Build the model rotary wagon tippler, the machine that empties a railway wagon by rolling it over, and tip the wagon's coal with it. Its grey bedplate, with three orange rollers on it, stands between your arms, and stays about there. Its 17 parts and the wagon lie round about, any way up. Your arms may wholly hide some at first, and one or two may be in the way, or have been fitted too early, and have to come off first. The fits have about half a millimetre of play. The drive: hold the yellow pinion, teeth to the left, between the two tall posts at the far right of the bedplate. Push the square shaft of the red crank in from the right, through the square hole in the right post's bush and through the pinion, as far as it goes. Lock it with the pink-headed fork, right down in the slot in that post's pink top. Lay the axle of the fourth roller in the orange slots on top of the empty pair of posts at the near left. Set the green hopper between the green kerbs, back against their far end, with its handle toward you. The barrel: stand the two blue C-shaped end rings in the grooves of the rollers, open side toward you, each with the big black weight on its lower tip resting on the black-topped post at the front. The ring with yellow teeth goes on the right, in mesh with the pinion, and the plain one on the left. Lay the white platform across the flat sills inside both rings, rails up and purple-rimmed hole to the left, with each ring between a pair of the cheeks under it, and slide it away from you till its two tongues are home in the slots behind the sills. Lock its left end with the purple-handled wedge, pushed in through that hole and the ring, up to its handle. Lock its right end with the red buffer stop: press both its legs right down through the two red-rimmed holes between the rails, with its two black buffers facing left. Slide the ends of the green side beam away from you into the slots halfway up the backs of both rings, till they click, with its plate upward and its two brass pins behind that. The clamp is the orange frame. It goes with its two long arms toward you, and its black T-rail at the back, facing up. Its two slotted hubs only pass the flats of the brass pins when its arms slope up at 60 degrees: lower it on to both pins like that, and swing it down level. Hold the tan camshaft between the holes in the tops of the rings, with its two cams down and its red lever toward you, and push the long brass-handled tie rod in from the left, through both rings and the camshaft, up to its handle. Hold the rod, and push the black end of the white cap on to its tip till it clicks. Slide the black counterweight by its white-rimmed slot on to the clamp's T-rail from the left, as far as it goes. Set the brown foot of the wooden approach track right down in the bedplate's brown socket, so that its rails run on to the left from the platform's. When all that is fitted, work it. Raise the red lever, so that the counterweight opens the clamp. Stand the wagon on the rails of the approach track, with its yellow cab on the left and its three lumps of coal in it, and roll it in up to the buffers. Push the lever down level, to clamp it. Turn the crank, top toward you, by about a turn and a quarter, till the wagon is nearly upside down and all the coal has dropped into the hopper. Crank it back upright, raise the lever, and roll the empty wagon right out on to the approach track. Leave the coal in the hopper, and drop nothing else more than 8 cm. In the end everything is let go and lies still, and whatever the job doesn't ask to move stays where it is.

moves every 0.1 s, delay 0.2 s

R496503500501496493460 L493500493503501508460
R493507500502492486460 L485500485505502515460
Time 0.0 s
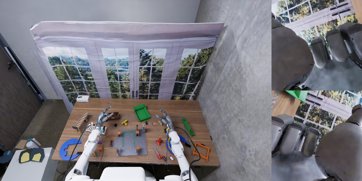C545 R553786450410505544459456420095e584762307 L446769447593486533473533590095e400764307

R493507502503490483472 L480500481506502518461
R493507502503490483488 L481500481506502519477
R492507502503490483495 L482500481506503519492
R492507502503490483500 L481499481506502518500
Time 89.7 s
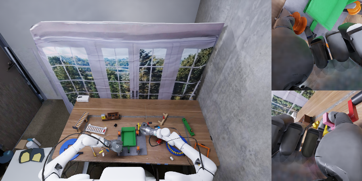C545 R520795429496525597600503504009e605735317 L462810379499587549600499505027e374737309

R501504500
R501504499
R501504499
R501504499
R501504499
R501504499
R501504499
R501504499
R501504499
R501504499
R501503500
R501501500
R501502500500500499519
R501502500500500499519
R501502500500500499512
R497498500
R497498500
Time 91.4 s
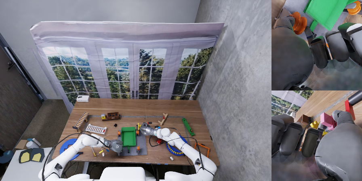C545 R521796429496526597600502503022e605735316 L462810379499587549600499505027e374737309

R497499500
R497499500
R497499500
R497499500
R497499500
R497499500
R497499500
R497499500
R497499500
R497499500
R497499500
R497499500
R497499500
R497499500
R497499500
R498495485 L500487492
R498491471 L500474485
R496491472 L500478487
R502492484499502506500 L490479495500495500500
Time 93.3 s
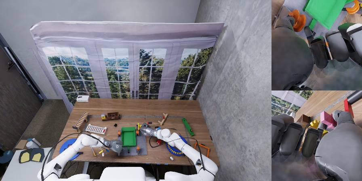C545 R522796426497526597600501503023e607734315 L462806377499587549600498505027e373735308

R507489492499506512500 L481475498500489500500
R508492496499506510500 L483479502501491501500
R511496497498507511536 L479488502500488501540e493489479
R516494499497510515536 L472490504500483500540e492485471
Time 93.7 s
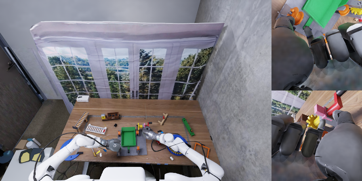C545 R526797418501530595600508496023e611730308 L457796375495587548599498514027e368727303

R523498499496512515517 L466491506500480501520
R522498499496512515500e503502483 L466492505500481501505
R522498499496513515500e502503483 L466495504500481501500e501514465
R521497500497513515500 L466496505499480501500e507534465
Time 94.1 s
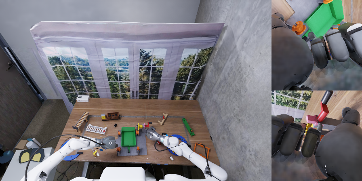C545 R536798417510538592595524480058e613728303 L446792378484587546593498537067e365721293

R521497499497513514500 L468495506500480500500
R522497499496514514500 L468494506500481500500
R521497500496514514500 L468496505500481499500
R520497501496514513500 L468497506500480500500
